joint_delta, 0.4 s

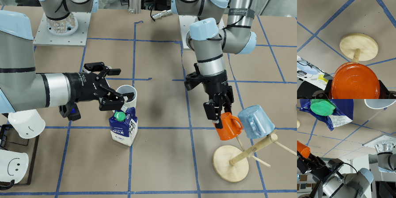R joints 91 -65 76 -60 -36 42, 535 -16 292, -40 81 -43, -90 -44 0, 87. L joints -94 -104 -124 0 113 135, 597 302 175, 63 34 -70, -66 70 -26, 67. Camera 873 13 791, -50 6 -86, 2 100 6

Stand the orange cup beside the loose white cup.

R497497505506510497501 L483527489478511487460
